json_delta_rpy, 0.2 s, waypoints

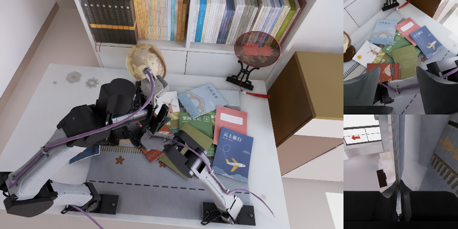R 240 301 90, 2 94 -34, 4 -34 -94, 4. L 239 9 403, 59 -68 -43, -75 -66 0, 69. Camera -100 -35 966, 50 2 -87, 7 -100 2

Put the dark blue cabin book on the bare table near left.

{"right": {"position": {"x": -0.4, "y": 46.7, "z": 0.7}, "rotation": {"roll": 2.2, "pitch": -0.7, "yaw": -7.6}, "grip": 0.00}, "left": {"grip": 0.81}}
